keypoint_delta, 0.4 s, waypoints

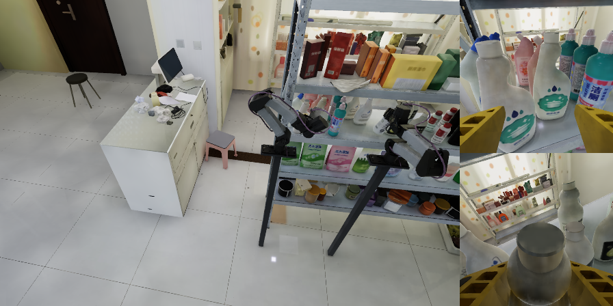R 980 851 1234, 46 18 87, 84 24 -49, 50. L 488 853 1200, 39 9 92, 92 2 -39, 72. Camera 1031, 0 69 72, 100 0 0

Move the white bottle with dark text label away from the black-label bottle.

R497507518502493494463481526 L500500500504500498496501502
